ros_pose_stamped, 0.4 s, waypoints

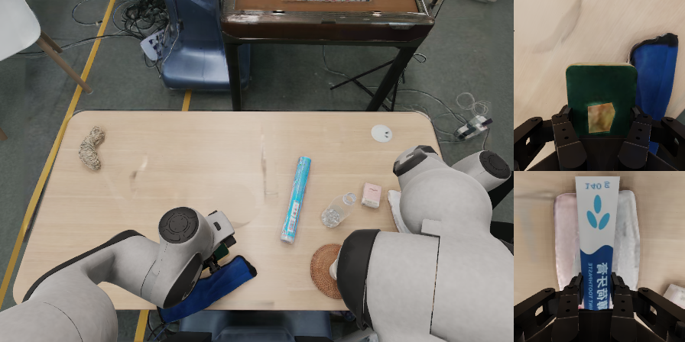R 501 -503 39, 0 0 -100, -10 99 0, 29. L 332 132 81, -3 1 -100, -81 -59 2, 56. Camera 236 -10 891, 40 1 -91, 4 -100 0
right_pose: {position: {x: 0.5010, y: -0.5030, z: 0.0394}, orientation: {x: -0.052, y: 0.999, z: -0.002, w: 0.001}}
right_gripper: {position: 0.0287}
left_pose: {position: {x: 0.3323, y: 0.1324, z: 0.0811}, orientation: {x: 0.890, y: -0.455, z: -0.013, w: 0.004}}
left_gripper: {position: 0.0556}

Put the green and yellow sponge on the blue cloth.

right_pose: {position: {x: 0.5000, y: -0.5013, z: 0.0406}, orientation: {x: -0.052, y: 0.999, z: 0.001, w: 0.001}}
right_gripper: {position: 0.0103}
left_pose: {position: {x: 0.2879, y: 0.0926, z: 0.0869}, orientation: {x: 0.861, y: -0.508, z: -0.001, w: 0.000}}
left_gripper: {position: 0.0454}
